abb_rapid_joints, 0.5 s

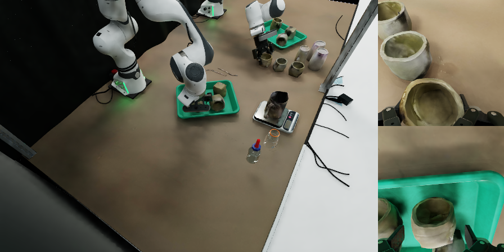R joints 3 14 -9 -134 28 128 30, 437 -501 69, -23 36 -90, -85 -53 1, 90. L joints -23 50 -13 -93 88 170 -83, 616 44 30, 52 -29 -80, -49 -87 -1, 77. Camera 853 -1139 865, -37 48 -79, 84 54 -6
T_ROB_R: MoveAbsJ [2.7,14.5,-8.5,-134.5,28.4,128.2,29.7], vmax, fine, tool0;
T_ROB_R: g_MoveTo 90.0;
T_ROB_L: MoveAbsJ [-23.1,49.7,-12.9,-92.7,88.0,170.2,-83.1], vmax, fine, tool0;
T_ROB_L: g_MoveTo 77.0;

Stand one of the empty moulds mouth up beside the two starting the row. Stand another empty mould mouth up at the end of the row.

T_ROB_R: MoveAbsJ [2.5,19.5,-7.2,-134.2,31.8,132.4,26.5], vmax, fine, tool0;
T_ROB_L: MoveAbsJ [-23.6,50.8,-12.0,-91.4,90.4,171.2,-85.5], vmax, fine, tool0;
T_ROB_L: g_MoveTo 90.0;
